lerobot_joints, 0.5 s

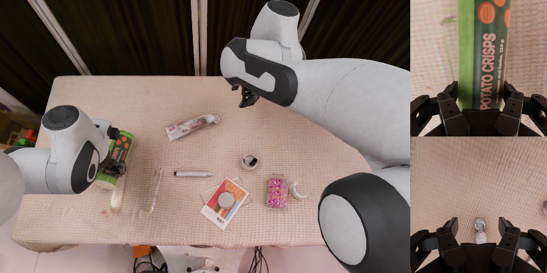R joints -1 36 13 -94 3 127 33, 663 -93 122, -6 16 -98, -94 -35 0, 60. L joints 5 8 2 -150 5 155 -36, 412 307 57, -7 4 -100, -12 -99 -3, 60. Camera 212 0 838, 39 1 -92, 4 -100 0
{"right_j1.pos": -0.5, "right_j2.pos": 36.1, "right_j3.pos": 13.1, "right_j4.pos": -93.8, "right_j5.pos": 2.6, "right_j6.pos": 127.3, "right_j7.pos": 33.4, "right_grip.pos": 71, "left_j1.pos": 5.1, "left_j2.pos": 8.2, "left_j3.pos": 2.1, "left_j4.pos": -150.3, "left_j5.pos": 5.4, "left_j6.pos": 154.8, "left_j7.pos": -35.8, "left_grip.pos": 71}

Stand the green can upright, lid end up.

{"right_j1.pos": -0.5, "right_j2.pos": 36.1, "right_j3.pos": 13.1, "right_j4.pos": -93.8, "right_j5.pos": 2.6, "right_j6.pos": 127.3, "right_j7.pos": 33.4, "right_grip.pos": 71, "left_j1.pos": -0.4, "left_j2.pos": 12.3, "left_j3.pos": 0.8, "left_j4.pos": -127.6, "left_j5.pos": 14.4, "left_j6.pos": 110.4, "left_j7.pos": -30.5, "left_grip.pos": 53}
